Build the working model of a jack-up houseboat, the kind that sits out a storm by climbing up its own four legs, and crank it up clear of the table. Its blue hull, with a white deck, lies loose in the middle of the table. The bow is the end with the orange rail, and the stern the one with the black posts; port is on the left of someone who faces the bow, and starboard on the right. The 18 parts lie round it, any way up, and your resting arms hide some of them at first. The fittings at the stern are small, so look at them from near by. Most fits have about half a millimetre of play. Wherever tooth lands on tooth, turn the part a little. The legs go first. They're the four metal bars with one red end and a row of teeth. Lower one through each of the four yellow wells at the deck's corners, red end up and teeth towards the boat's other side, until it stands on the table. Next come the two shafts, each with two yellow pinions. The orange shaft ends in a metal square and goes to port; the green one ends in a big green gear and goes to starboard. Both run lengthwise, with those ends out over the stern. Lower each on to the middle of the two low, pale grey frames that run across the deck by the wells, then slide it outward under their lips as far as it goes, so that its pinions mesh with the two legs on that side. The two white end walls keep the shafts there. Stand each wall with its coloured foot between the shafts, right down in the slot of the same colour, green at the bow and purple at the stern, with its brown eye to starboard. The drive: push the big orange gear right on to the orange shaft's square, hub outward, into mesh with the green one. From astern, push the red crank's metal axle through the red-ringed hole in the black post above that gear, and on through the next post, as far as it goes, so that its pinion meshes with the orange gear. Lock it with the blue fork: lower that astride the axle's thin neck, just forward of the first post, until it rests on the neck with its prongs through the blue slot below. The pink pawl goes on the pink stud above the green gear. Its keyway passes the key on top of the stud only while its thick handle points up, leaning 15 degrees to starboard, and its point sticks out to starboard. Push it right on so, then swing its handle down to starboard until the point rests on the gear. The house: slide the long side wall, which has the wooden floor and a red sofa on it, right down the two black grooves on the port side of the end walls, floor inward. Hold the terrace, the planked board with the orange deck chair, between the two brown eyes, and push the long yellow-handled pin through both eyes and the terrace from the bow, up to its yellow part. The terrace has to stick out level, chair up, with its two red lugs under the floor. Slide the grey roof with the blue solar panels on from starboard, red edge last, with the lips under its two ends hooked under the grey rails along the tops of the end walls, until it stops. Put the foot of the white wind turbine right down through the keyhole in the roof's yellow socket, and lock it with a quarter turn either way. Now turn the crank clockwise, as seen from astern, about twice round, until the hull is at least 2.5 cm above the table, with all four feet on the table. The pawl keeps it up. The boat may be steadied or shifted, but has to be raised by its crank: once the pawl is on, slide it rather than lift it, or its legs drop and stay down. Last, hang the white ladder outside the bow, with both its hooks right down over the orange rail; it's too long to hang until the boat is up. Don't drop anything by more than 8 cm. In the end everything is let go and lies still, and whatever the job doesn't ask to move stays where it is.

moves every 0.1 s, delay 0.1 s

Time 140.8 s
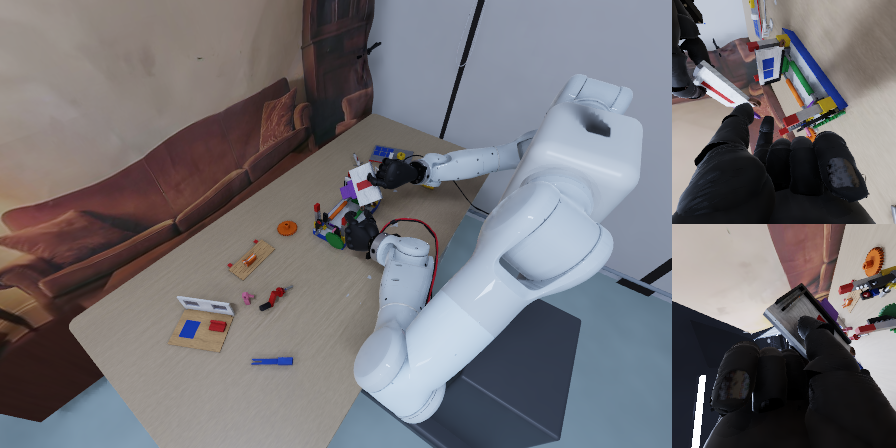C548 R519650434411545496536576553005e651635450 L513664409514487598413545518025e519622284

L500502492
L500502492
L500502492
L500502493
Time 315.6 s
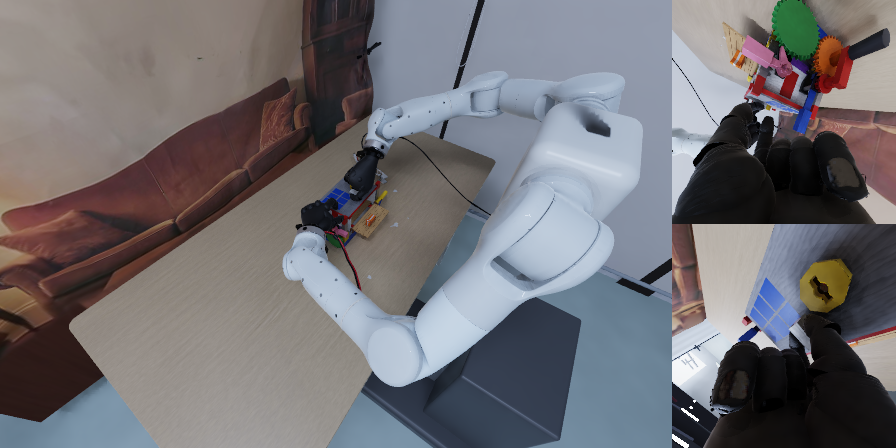C548 R510673441499600500558501581014e609602473 L497667413581537546459481589028e526635298

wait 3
R500500501
R500500500
R501500499500500500515
R501501500500500500515
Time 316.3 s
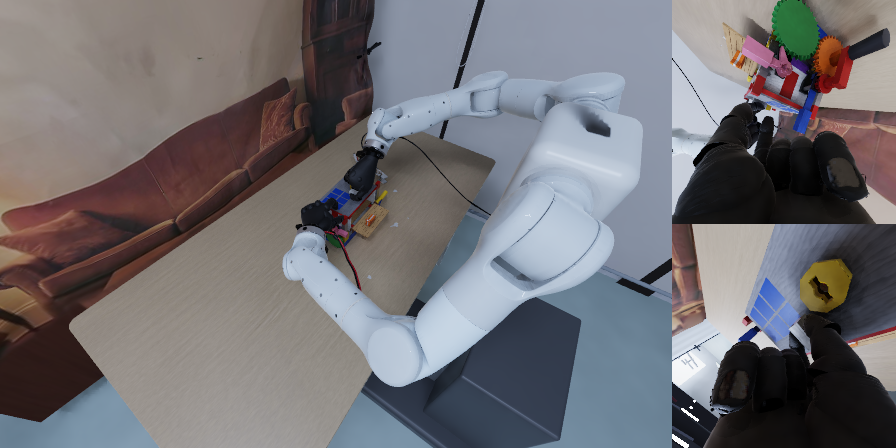C548 R510673441499600500558500582014e609602473 L497667413581537546459481589028e526635298

R500501500500500500511
R501500499
hold
hold
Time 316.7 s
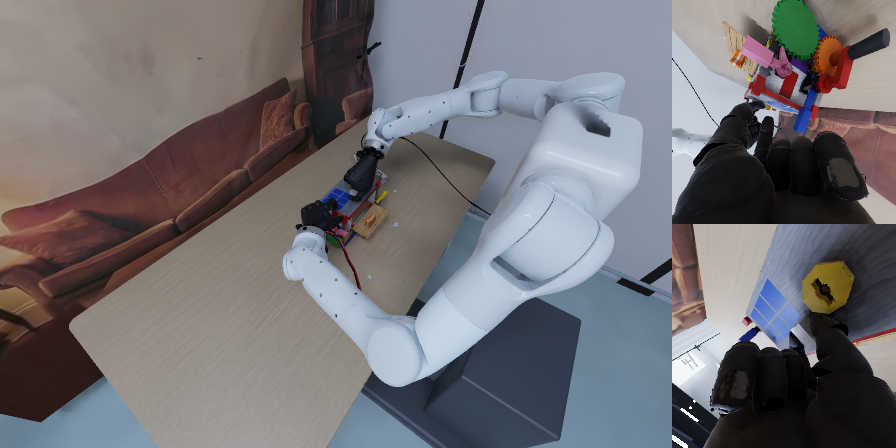C548 R510673441499600501558500582024e609602473 L497667413581537546459481589028e526635298

hold
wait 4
R500488500
R500475500
R502474514501502501505
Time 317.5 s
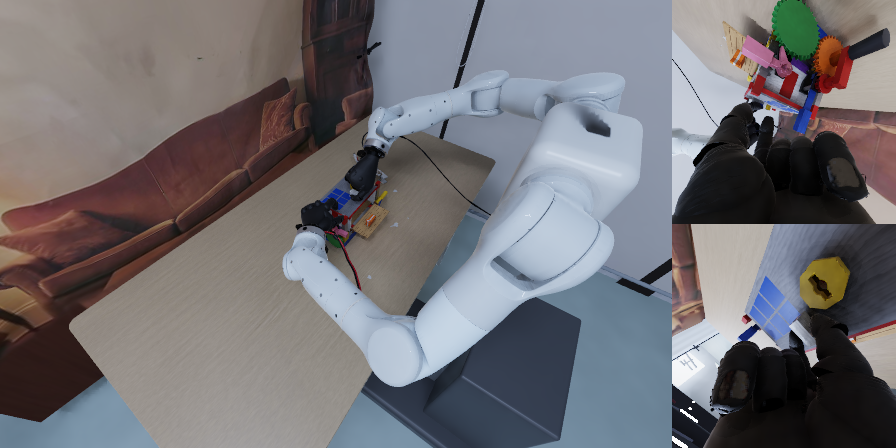C548 R511671441500600500558500581024e610601474 L497667413581537546459481589028e526635298

R508481527503503502505
R509490525503503501500
R509494523503503501500
R510496528504504501500
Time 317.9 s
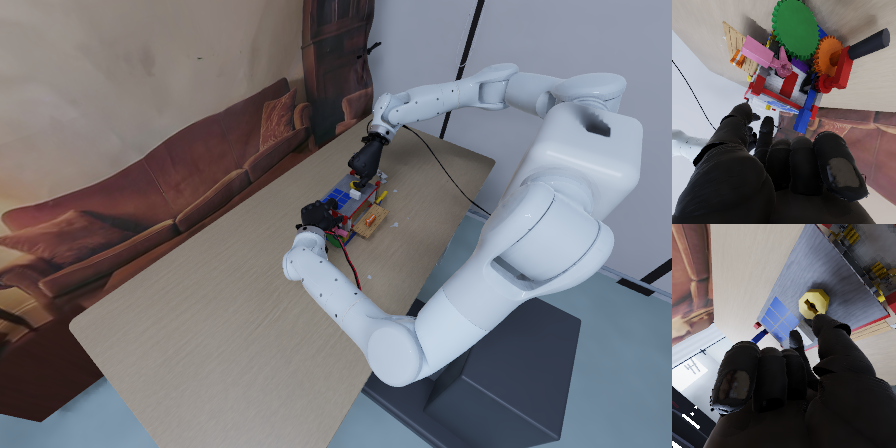C548 R514664450498600504561498579028e616597477 L497667413581537546459481589028e526635298

R511497534504505501500e516488506
R510498533504505502500e515489505
R511501533505506501500
R511502532505506501500
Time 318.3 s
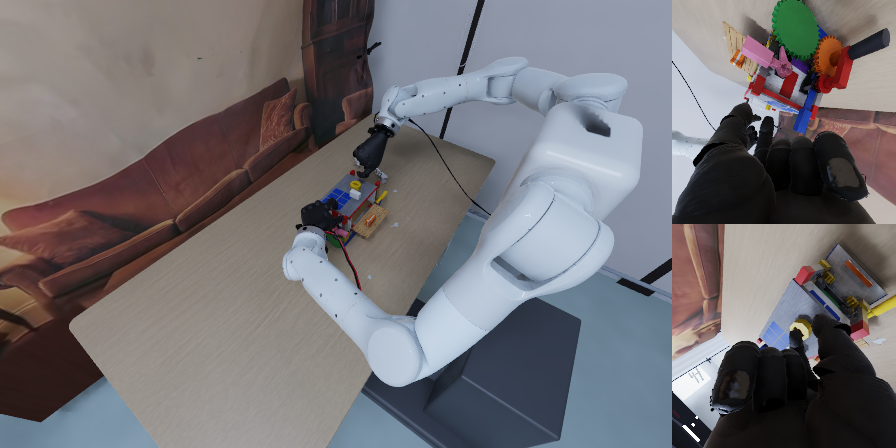C548 R518664463497600509567495574028e621594479 L497667413581537546459481589028e526635298

R509503532506506501500
R509506534506506501500
R509507533505506501500
R509509534506507501500
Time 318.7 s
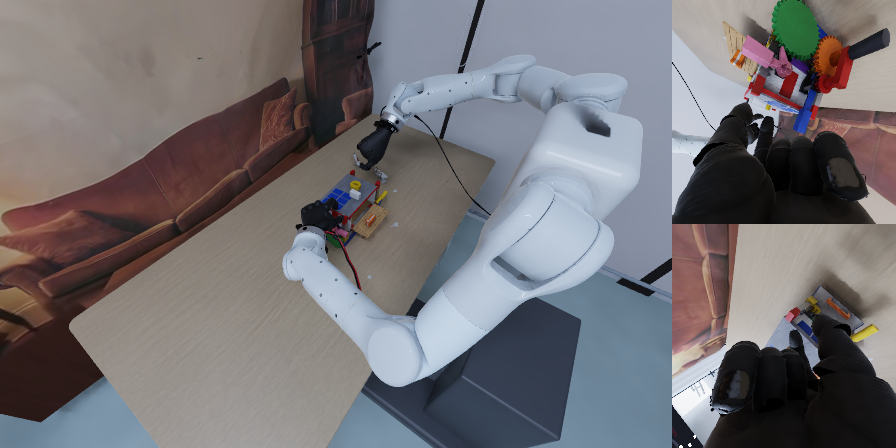C548 R522665478497598518574490566028e627593479 L497667413581537546459481589028e526635298

R508512534506508501500
R508513532506507501500
R507515532507508501500
R505516532507508501500
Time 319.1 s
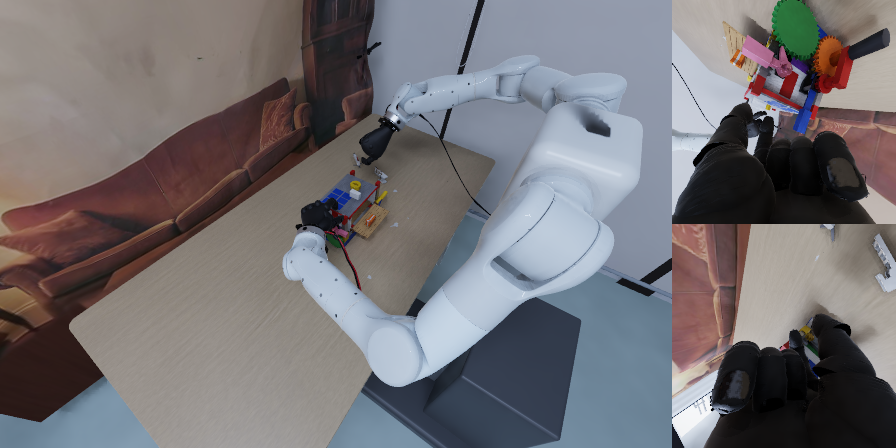C548 R524670492497596528582486556028e630594479 L497667413581537546459481589028e526635298

R505517530506508501500
R503519529506508501500
R502522527507508501500
R501523526507508501500
